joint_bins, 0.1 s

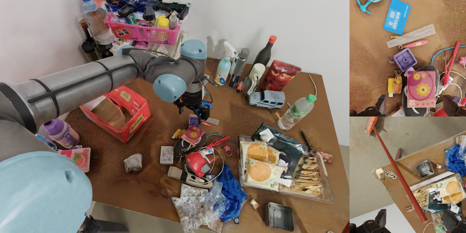R joints 44 -126 110 -94 -71 -41, 372 -372 434, 47 -1 -88, 3 100 1, 88. L joints -86 -110 -94 -72 84 -175, 588 180 147, -9 -11 -99, -2 -99 12, 88. Camera 231 5 809, 42 30 -86, 58 -81 0

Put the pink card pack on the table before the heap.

128 128 128 128 128 128 255 128 128 128 127 128 128 255
